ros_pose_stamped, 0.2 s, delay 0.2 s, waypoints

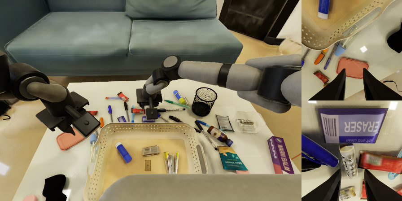R 510 75 16, 16 12 -98, -13 99 10, 32. L 299 269 159, -1 -1 -100, -82 57 1, 24. Base. Camera 65 61 521, 69 -1 -72, 0 -100 1
right_pose: {position: {x: 0.5102, y: 0.0746, z: 0.0155}, orientation: {x: -0.060, y: 0.993, z: 0.056, w: 0.085}}
right_gripper: {position: 0.0324}
left_pose: {position: {x: 0.2990, y: 0.2689, z: 0.1590}, orientation: {x: 0.465, y: -0.885, z: 0.000, w: 0.006}}
left_gripper: {position: 0.0237}
base: {forward: 0.0000, left: 0.0000, turn_left: 0.000}

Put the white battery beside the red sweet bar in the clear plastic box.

right_pose: {position: {x: 0.5101, y: 0.0752, z: 0.0142}, orientation: {x: -0.060, y: 0.993, z: 0.055, w: 0.085}}
right_gripper: {position: 0.0270}
left_pose: {position: {x: 0.2995, y: 0.2687, z: 0.1594}, orientation: {x: 0.463, y: -0.886, z: 0.000, w: 0.004}}
left_gripper: {position: 0.0253}
base: {forward: -0.0001, left: 0.0000, turn_left: -0.001}
